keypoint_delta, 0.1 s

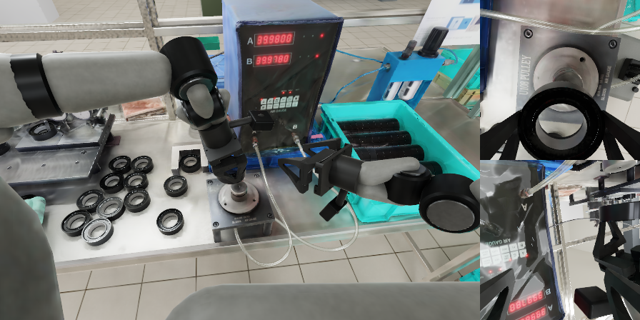R 114 339 348, -66 29 70, -75 -12 -65, 79. L -20 379 355, 24 97 6, 31 -1 -95, 67. Base. Camera 564, 0 71 70, 100 0 0

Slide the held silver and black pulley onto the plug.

R533501513504499503497499498 L510511496494500512505498493 B500500500
